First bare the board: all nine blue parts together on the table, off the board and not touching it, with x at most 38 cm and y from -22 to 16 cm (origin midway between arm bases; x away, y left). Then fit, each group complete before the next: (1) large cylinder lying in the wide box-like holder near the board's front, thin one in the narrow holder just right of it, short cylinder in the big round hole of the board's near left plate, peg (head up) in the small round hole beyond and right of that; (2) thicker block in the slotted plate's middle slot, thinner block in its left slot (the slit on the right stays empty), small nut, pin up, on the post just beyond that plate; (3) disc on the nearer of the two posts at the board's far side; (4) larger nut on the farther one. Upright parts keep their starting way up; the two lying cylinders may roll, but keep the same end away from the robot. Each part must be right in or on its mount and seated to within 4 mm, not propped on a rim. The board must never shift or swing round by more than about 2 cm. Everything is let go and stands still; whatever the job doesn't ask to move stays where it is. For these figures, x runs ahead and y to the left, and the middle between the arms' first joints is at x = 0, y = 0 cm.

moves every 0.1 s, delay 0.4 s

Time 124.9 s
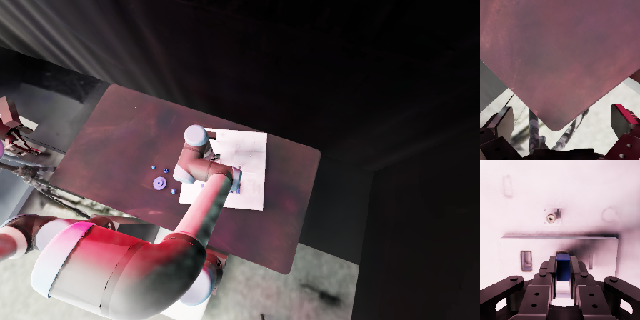C572 R462736316500600500600500492010 L318673312500600500552500415085

R499503499
R499502499
hold
hold
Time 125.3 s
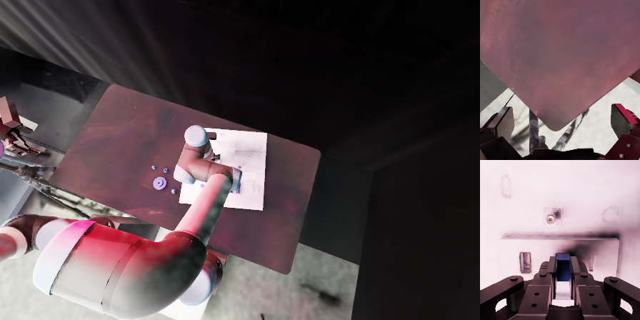C572 R462737316500600500600500492010 L318673312500600500552500415085

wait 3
R500500500500500500514
R500500500500500500514
R500490500500500500514
R500480500500500500507
R485476487
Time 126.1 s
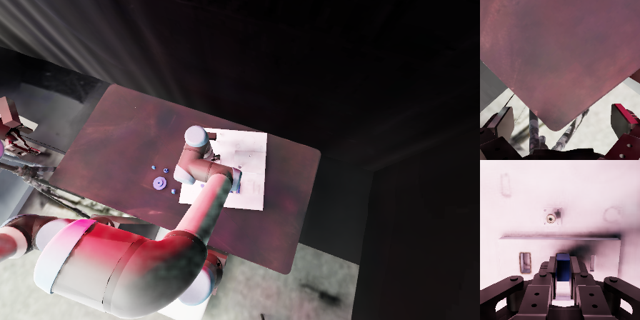C572 R462737316500600500600500492010 L318673312500600500552500415085

R470479474
R453488460
R449495456
R445500452
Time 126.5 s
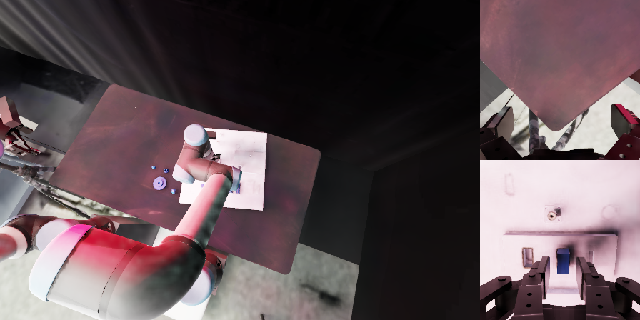C572 R460732315500600500600500492024 L318673312500600500552500415085

R446499453
R449500456
R453502459
R466505470
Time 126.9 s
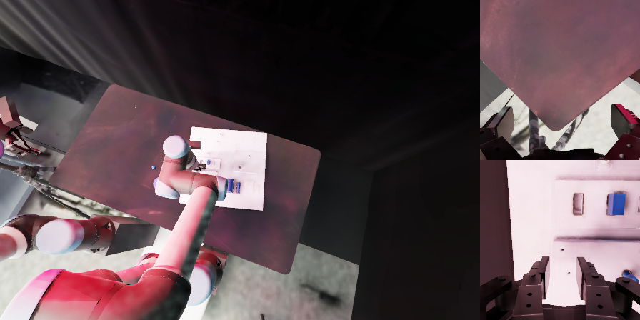C572 R442730299500600500600500492024 L318673312500600500552500415085

R476507479
R490505491
R495502496
hold
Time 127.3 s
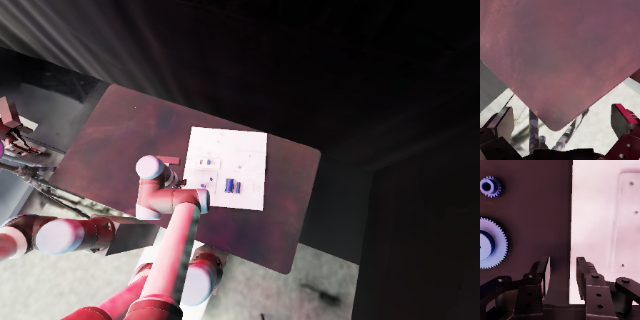C572 R425731284500600500600500492024 L318673312500600500552500415085

hold
hold
hold
R501511501500505500500
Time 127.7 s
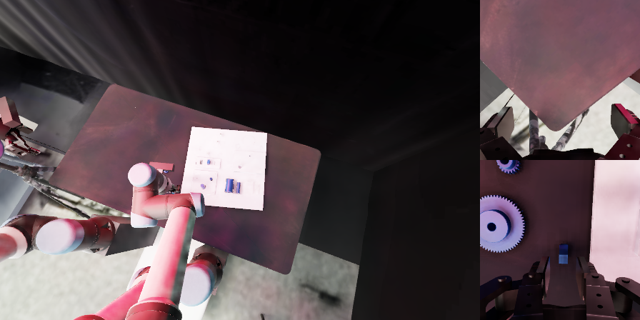C572 R422732281500600500600500492024 L318673312500600500552500415085

R501523501500509500500
R501522500500507500500
R500513500
R500504500
R500503500
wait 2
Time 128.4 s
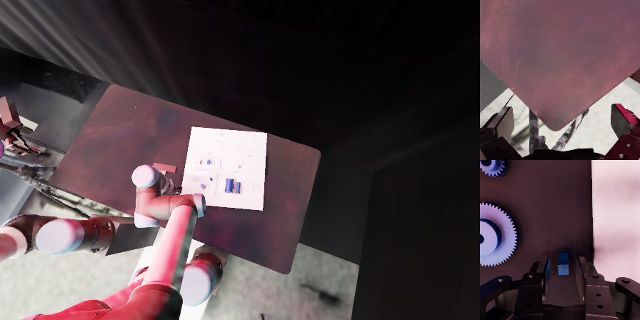C572 R423739281500600500599500485024 L318673312500600500552500415085

R500500499500500500475
R500500499500500500475
R500499499500500500476
R500499500500500500490
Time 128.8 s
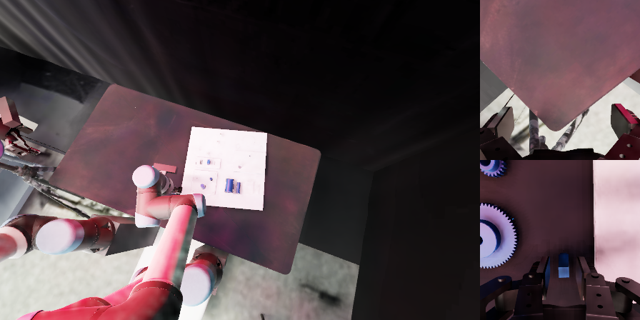C572 R423739282500600500599500485024 L318673312500600500552500415085

R501484501500500500491
R502469502500500500491
R519462522500499500491
R535468541500498500491
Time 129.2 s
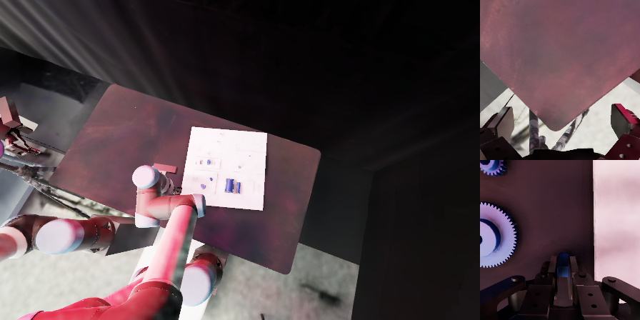C572 R423739281500600500599500485008 L318673312500600500552500415085

R549482559500497500491
R552492562501497500491
R552501561500497500491
R551503559500497500491
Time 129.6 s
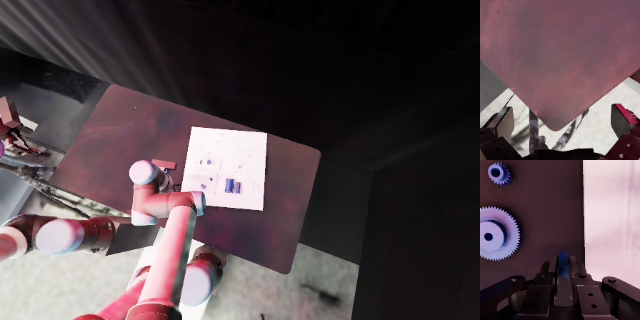C572 R428728288500600499599500486008 L318673312500600500552500415085

R536512542500497500491
R524519527
R509518511
R505513505
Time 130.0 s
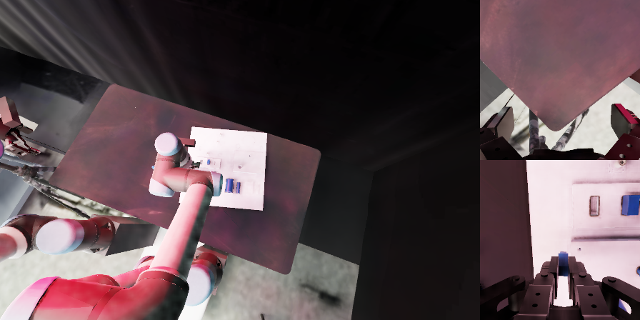C572 R446727310500600500600500490008 L318673312500600500552500415085

R501505501
R501502500
hold
hold
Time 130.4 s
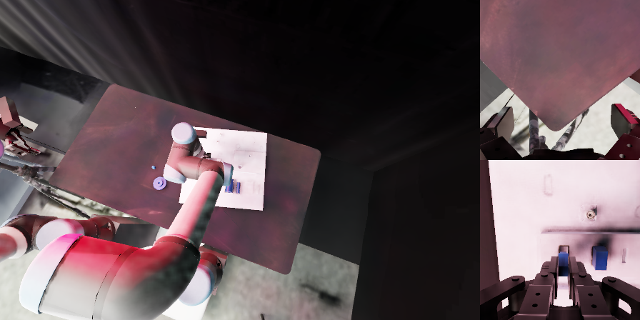C572 R452733317500600500600500492008 L318673312500600500552500415085

R501501500
hold
R501502500
R500503500
R500504500
R500504500
